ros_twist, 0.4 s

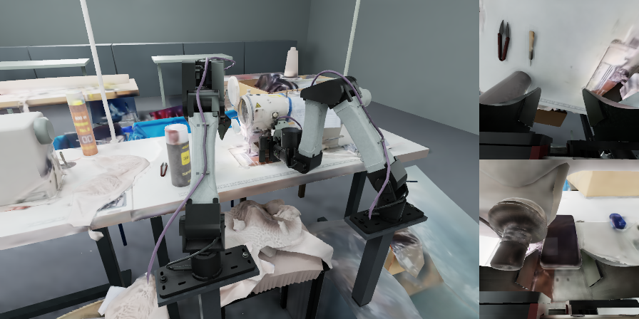R 477 -132 17, 99 -4 -10, -3 -100 1, 86. L 469 112 111, 32 10 -94, 28 -96 0, 86. Camera -394 322 480, 83 -31 -46, -35 -94 0

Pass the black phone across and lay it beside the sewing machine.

right_twist: {linear: {x: 0.000, y: 0.000, z: 0.000}, angular: {x: 0.00, y: 0.00, z: 0.00}}
right_gripper: {position: 0.087}
left_twist: {linear: {x: 0.000, y: 0.000, z: 0.000}, angular: {x: 0.00, y: 0.00, z: 0.00}}
left_gripper: {position: 0.087}
